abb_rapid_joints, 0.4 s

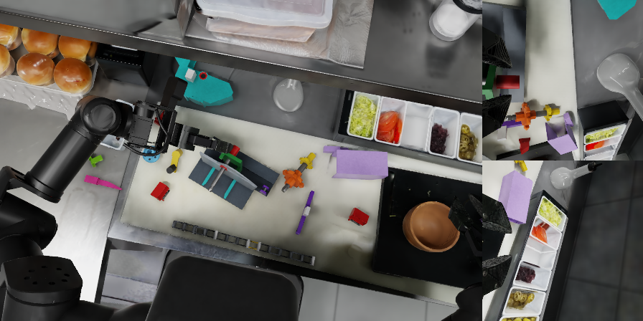R joints 6 -11 -46 -130 26 51 87, 381 -450 266, 77 30 -57, 37 -93 1, 30. L joints -25 42 -26 -92 98 68 11, 417 94 118, 16 -71 -68, -23 -70 68, 36. Camera 153 -9 1110, 23 6 -97, 23 -97 0
T_ROB_R: MoveAbsJ [6.4,-10.8,-45.8,-130.3,25.8,51.2,86.9], vmax, fine, tool0;
T_ROB_R: g_MoveTo 30.0;
T_ROB_L: MoveAbsJ [-24.9,41.9,-26.4,-91.5,98.1,67.6,10.8], vmax, fine, tool0;
T_ROB_L: g_MoveTo 36.4;

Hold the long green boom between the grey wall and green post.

T_ROB_R: MoveAbsJ [6.0,-10.7,-47.7,-124.8,34.9,62.0,81.6], vmax, fine, tool0;
T_ROB_L: MoveAbsJ [-24.9,42.0,-26.4,-91.5,98.2,67.7,10.9], vmax, fine, tool0;
T_ROB_L: g_MoveTo 34.9;
